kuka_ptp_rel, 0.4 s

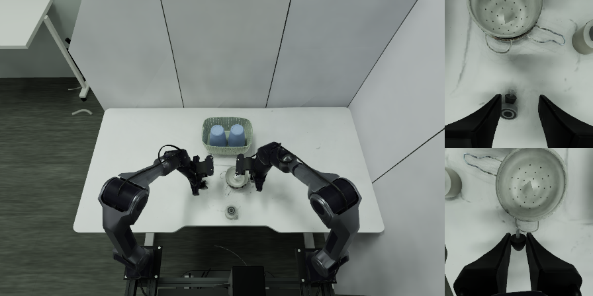R joints 31 108 -68 6 51 -58, 295 -95 83, 0 13 -99, 100 -7 0, 19. L joints -26 107 -58 -29 41 84, 288 100 59, 0 -34 -94, -100 -5 2, 46. Camera -84 10 1015, 48 2 -88, 2 -100 -1

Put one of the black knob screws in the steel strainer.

R: PTP_REL {A1 3.91, A2 6.92, A3 -8.84, A4 -1.46, A5 2.30, A6 5.27}
R: GRIP(0.0)
L: PTP_REL {A1 4.47, A2 3.54, A3 1.32, A4 -5.23, A5 -2.40, A6 10.82}
L: GRIP(46.5)
